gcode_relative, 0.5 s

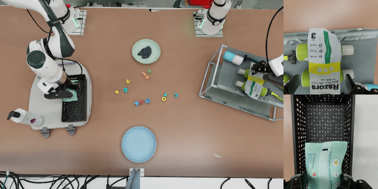R 548 -377 123, 1 -1 -100, 10 -100 1, 59. L 532 605 294, -10 4 -99, -41 -91 0, 89. Camera 882 21 1035, -33 0 -95, 0 100 1

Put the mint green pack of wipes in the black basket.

T1 G91 G1 X-0.1 Y1.2 Z-26.8 A0.0 B0.0 C0.0 S18.9
T2 G91 G1 X1.6 Y-0.8 Z-24.6 A0.4 B0.5 C0.1 S88.8
